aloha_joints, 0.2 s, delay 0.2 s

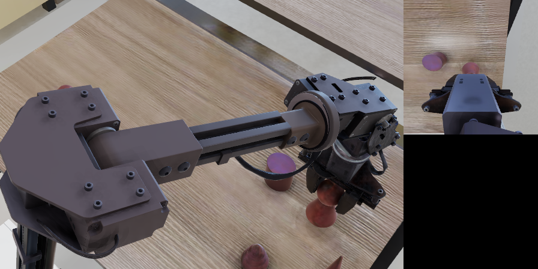R joints -21 18 2 2 68 -20, 339 -133 89, 2 0 -100, -5 -100 0, 30. Camera 31 -188 586, 45 37 -81, 63 -78 0
[-0.366, 0.322, 0.033, 0.035, 1.193, -0.341, 0.59]

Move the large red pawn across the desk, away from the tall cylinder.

[-0.366, 0.301, 0.013, 0.033, 1.257, -0.339, 0.00]
